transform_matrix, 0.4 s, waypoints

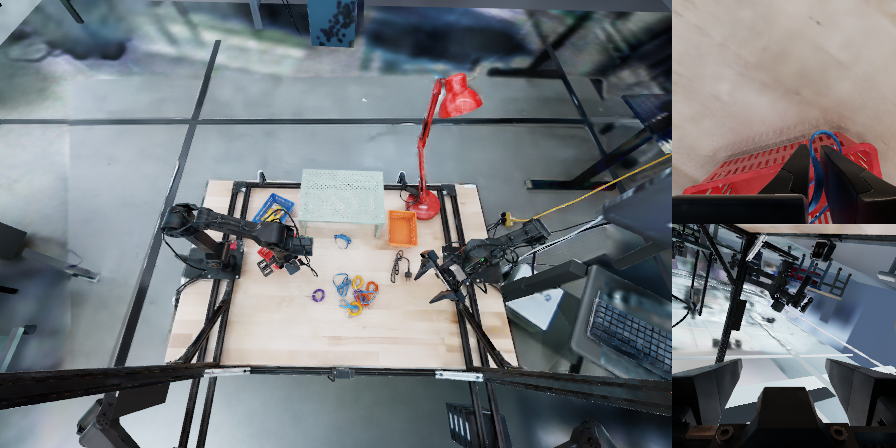R -127 -249 198, -59 81 -2, -76 -56 -32, 79. L -13 204 98, 1 1 -100, -59 81 1, 6. Camera -307 26 1043, 43 0 -90, 1 -100 0
right matrix: 0.270 -0.761 -0.589 -0.127 0.179 -0.562 0.808 -0.249 -0.946 -0.324 -0.016 0.198; gripper: 0.079
left matrix: -0.810 -0.587 0.006 -0.013 -0.587 0.810 0.011 0.204 -0.011 0.005 -1.000 0.098; gripper: 0.006

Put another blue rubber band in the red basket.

right matrix: 0.270 -0.762 -0.589 -0.127 0.177 -0.562 0.808 -0.249 -0.946 -0.323 -0.017 0.197
left matrix: -0.974 -0.225 0.010 0.036 -0.225 0.974 0.013 0.265 -0.012 0.010 -1.000 0.078; gripper: 0.000
